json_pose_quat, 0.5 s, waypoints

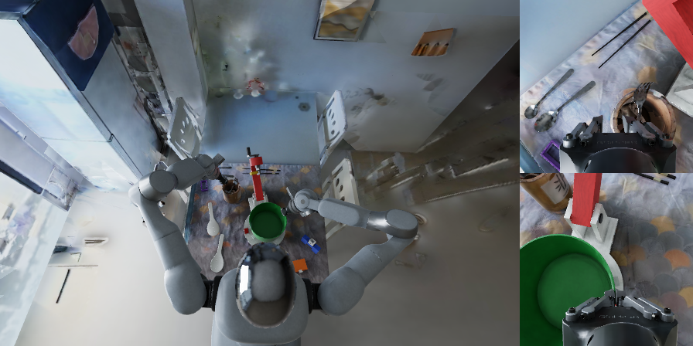R 425 -109 138, 19 21 -96, 47 -88 -10, 3. L 607 207 122, 25 -23 -94, -67 -74 0, 31. Camera -87 26 1425, 50 -1 -87, 3 -100 2
{"right": {"position": [0.425, -0.109, 0.138], "rotation": [0.082, -0.961, -0.235, -0.118], "gripper": 0.003}, "left": {"position": [0.607, 0.207, 0.122], "rotation": [0.063, 0.918, -0.355, 0.163], "gripper": 0.031}}

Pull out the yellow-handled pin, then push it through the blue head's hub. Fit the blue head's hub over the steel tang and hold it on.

{"right": {"position": [0.427, -0.101, 0.126], "rotation": [0.085, -0.958, -0.250, -0.114], "gripper": 0.000}, "left": {"position": [0.606, 0.206, 0.153], "rotation": [0.060, 0.919, -0.355, 0.162], "gripper": 0.032}}
